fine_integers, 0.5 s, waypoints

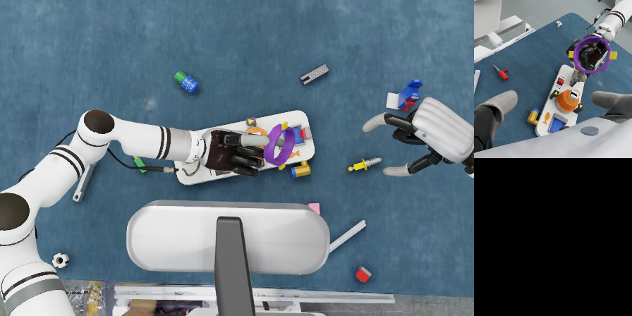R 344 -201 292, -28 84 -47, 79 48 39, 76, tips -4 77 141, -13 143 153, -14 79 81, -30 80 71, -46 83 61. L 360 -23 252, 12 -83 54, 6 -54 -84, 70, tips 3 76 138, 18 140 150, 18 80 82, 34 81 71, 54 79 71. Camera 199 41 1120, 15 0 -99, 1 -100 0
34406,-20075,29243,-8588,-20579,-10060,7612,-425,7712,14124,-1314,14250,15321,-1392,7916,8084,-3031,7974,7061,-4587,8311,6104,36049,-2296,25198,-1202,14480,-26617,7035,336,7567,13826,1798,13967,15021,1796,7963,8153,3351,8081,7062,5429,7901,7077

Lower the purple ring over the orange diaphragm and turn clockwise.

33925,-27676,29108,-10024,-20334,-10562,8179,-421,7751,14099,-1315,14244,15322,-1392,7917,8083,-3031,7974,7061,-4592,8307,6114,36430,-1935,25191,2262,15862,-25305,2534,336,7559,13832,1800,13958,15022,1796,7963,8152,3351,8081,7062,5429,7901,7076
